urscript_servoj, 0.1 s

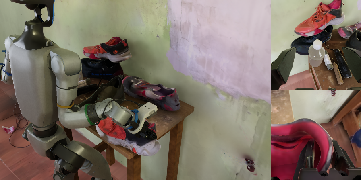R joints 2 1 -54 -27 -42 49 65, 152 -375 78, 61 -31 -73, -26 -95 18, 22. L joints 1 27 60 -34 -5 56 -80, 230 269 212, 87 -40 -29, -40 -91 7, 82. Camera -494 -844 785, 64 54 -54, 65 -76 0
servoj([0.0290, 0.0213, -0.9462, -0.4630, -0.7340, 0.8481, 1.1307]) # right
rq_move(186) # right
servoj([0.0237, 0.4740, 1.0474, -0.5933, -0.0844, 0.9760, -1.4028]) # left
rq_move(0) # left

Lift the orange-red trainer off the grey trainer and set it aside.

servoj([0.0407, 0.0202, -0.9600, -0.4591, -0.7249, 0.8540, 1.1359]) # right
rq_move(255) # right
